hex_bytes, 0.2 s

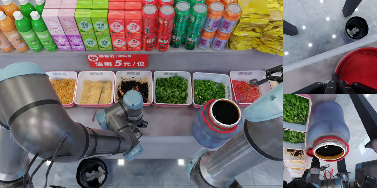R 446 742 380, -75 64 -16, 21 -1 -98, 88. L -32 1085 379, 0 100 0, -94 0 34, 1. Camera 1117, 0 89 46, 100 0 0

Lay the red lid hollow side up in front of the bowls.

800800800800800800014800800800800800800FFE
